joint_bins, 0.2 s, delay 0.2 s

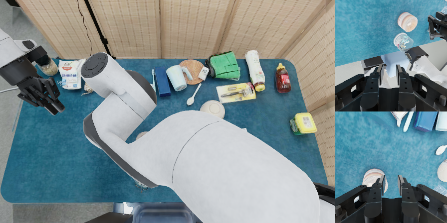R joints 26 21 16 -108 -19 121 -23, 481 119 185, 6 -19 -98, 50 -84 19, 24. L joints 21 9 3 -105 -16 77 -24, 425 361 317, -44 -48 -76, 19 -88 44, 24. Camera 236 2 844, 37 3 -93, 10 -100 0

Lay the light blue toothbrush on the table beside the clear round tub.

126 134 124 133 130 139 134 71 128 128 128 128 128 128 128 70
